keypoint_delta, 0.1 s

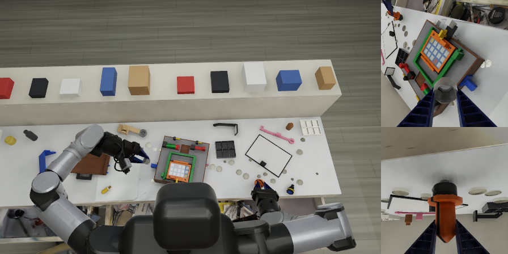R 353 1279 293, 7 69 72, -99 -1 10, 26. L -200 1156 368, 70 70 -18, -69 58 -43, 31. Camera 1341, 1 91 42, 100 -1 0

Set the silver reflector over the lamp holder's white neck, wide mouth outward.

R500500500474500503526500498 L520494512534470513489505488
